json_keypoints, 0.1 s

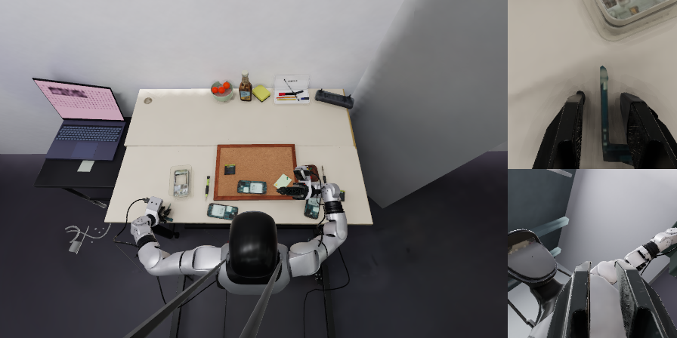R 226 -88 268, -15 89 43, 36 46 -81, 19. L 230 404 12, 62 -21 -76, -30 -95 2, 27. Camera -46 -2 1002, 44 1 -90, 1 -100 -1
{"right": {"points": [244.5, -194.9, 216.2, 219.1, -97.3, 284.1, 232.9, -79.5, 252.7]}, "left": {"points": [155.3, 429.2, 103.2, 222.7, 381.9, 12.8, 236.8, 427.0, 12.0]}}

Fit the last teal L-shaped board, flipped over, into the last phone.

{"right": {"points": [244.5, -194.6, 215.9, 218.8, -97.2, 284.1, 232.8, -79.1, 252.1]}, "left": {"points": [155.1, 427.8, 97.8, 221.5, 379.5, 7.1, 236.0, 425.4, 6.0]}}
